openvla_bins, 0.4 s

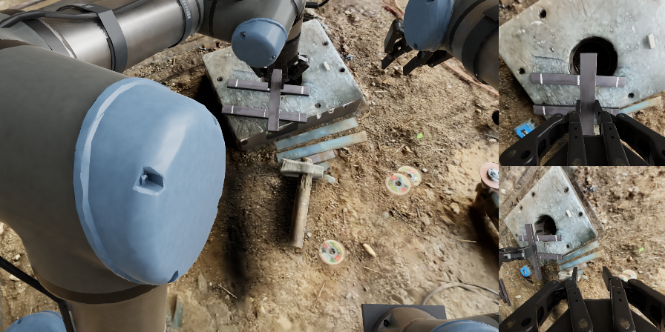R 297 -203 686, -25 33 91, 96 21 18, 44. L 64 -199 810, 1 38 92, 100 7 -4, 25. Camera 748, -1 -38 -93

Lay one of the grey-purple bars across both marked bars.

128 128 128 128 128 128 129 135 132 152 127 128 128 0
